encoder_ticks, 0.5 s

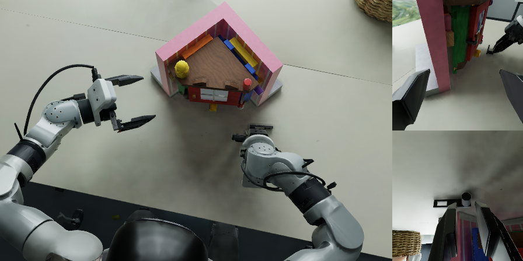R joints -54 -52 58 -4 -67 -35 54, 329 -114 25, 51 6 -86, -11 99 1, 19. L joints -45 73 -67 14 -76 -23 -44, 334 128 121, 49 -85 -19, -87 -50 0, 82. Camera 77 -32 936, 25 5 -97, 20 -98 0
1431,1457,2704,2006,1281,1651,2668,19,1534,2883,1285,2209,1188,1782,1547,82

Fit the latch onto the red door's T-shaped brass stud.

1429,1482,2718,2056,1248,1650,2626,20,1534,2883,1285,2209,1188,1782,1547,83
